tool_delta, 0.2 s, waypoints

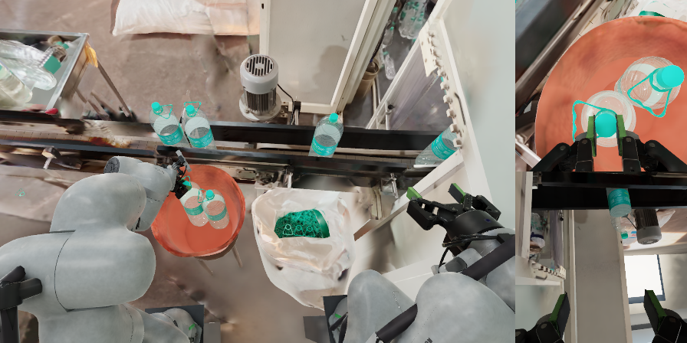R 368 579 245, -9 54 83, -100 -2 -9, 87. L -270 1009 445, 36 90 26, 58 1 -82, 26. Camera 1115, 0 89 45, 100 0 0

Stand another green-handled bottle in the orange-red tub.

L482505511499497500474
